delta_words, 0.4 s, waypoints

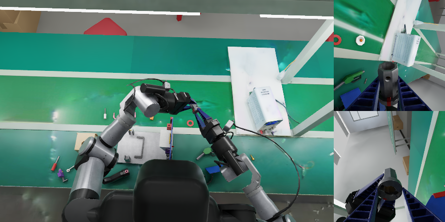R 151 954 425, -43 6 90, -12 98 -12, 42. L 129 954 462, 71 64 30, 56 -77 31, 30. Camera 1227, 1 91 41, 100 -1 0

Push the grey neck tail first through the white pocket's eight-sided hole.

R up 1 tipaway 0 close 42 L right 0 tipaway 0 open 16
